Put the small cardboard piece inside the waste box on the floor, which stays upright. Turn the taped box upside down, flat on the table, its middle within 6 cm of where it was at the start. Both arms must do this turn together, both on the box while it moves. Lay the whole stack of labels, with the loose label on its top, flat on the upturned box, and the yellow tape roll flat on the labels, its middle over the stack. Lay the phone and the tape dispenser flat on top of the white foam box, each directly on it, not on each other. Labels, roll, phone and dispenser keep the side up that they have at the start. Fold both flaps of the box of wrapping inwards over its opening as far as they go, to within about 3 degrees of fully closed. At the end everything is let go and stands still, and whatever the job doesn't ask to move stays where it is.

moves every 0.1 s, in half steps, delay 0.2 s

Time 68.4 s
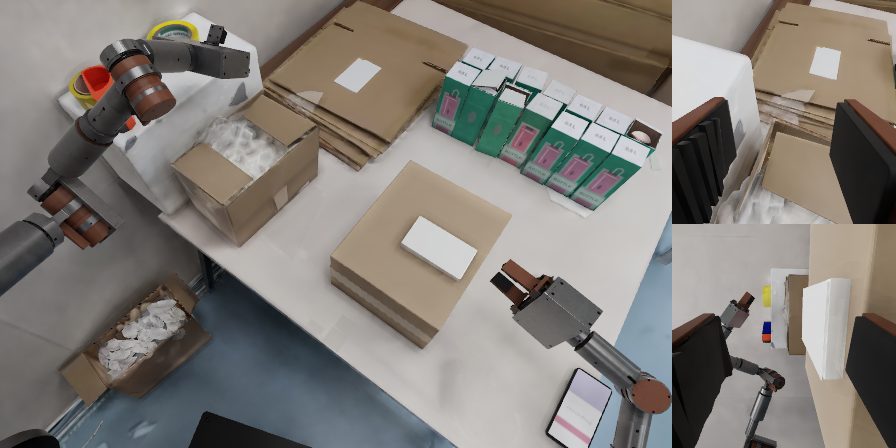C561 R579680324431499573500600500050e616718206 L448642431533560573593495463042e375655353

L407498574499498504505
L411500565499498504500
L438500544
L462498526
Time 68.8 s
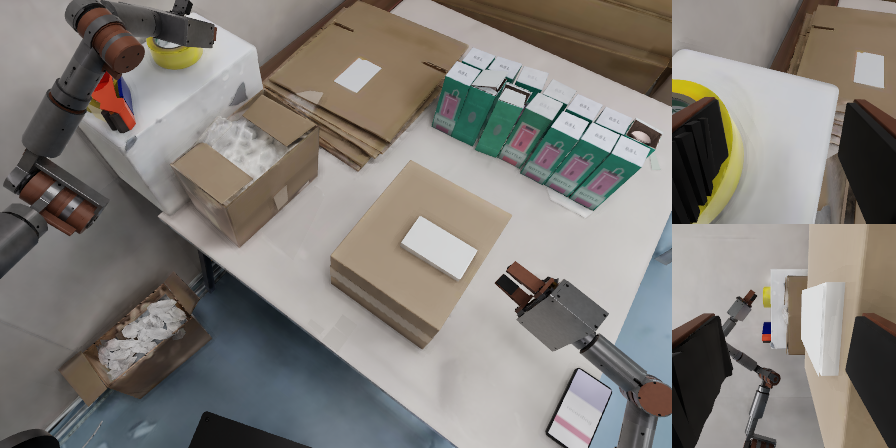C561 R580680324432499573500600501050e616717205 L428642447529562573593500463049e368651355

L485500511e504504499
L497500503e510506499
hold
hold
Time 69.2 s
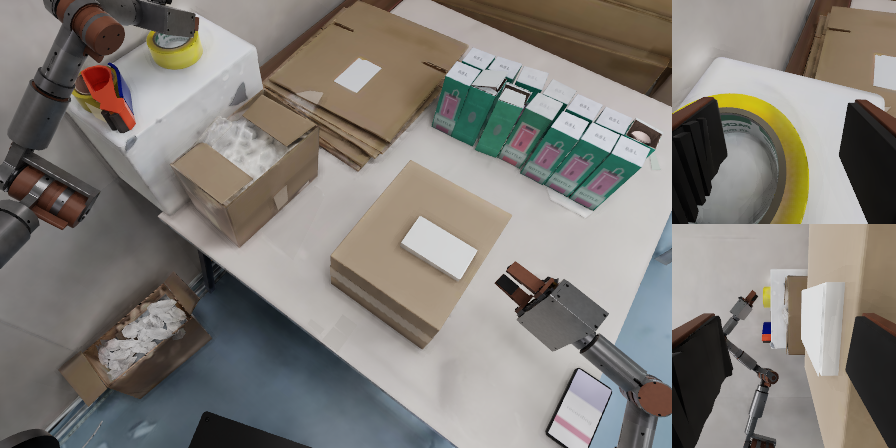C561 R580680324432500573500600501050e616717205 L422641451529561574593500464049e365650355

hold
R510504491 L499512498501502502500
R521508479 L500524494
R546516457 L501540496
R565522439500502500500 L499550498
